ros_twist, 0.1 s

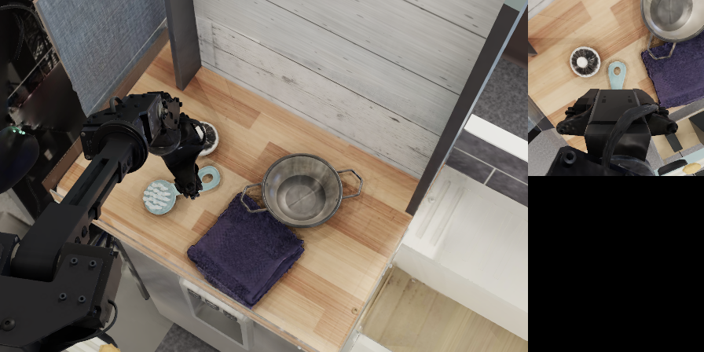R 281 108 60, 13 -6 -99, -50 -87 -1, 43. Camera 26 -166 849, 35 22 -91, 53 -85 0

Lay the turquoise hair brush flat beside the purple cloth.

twist: {linear: {x: -0.012, y: 0.009, z: -0.089}, angular: {x: -0.03, y: 0.02, z: 0.00}}
gripper: {position: 0.042}
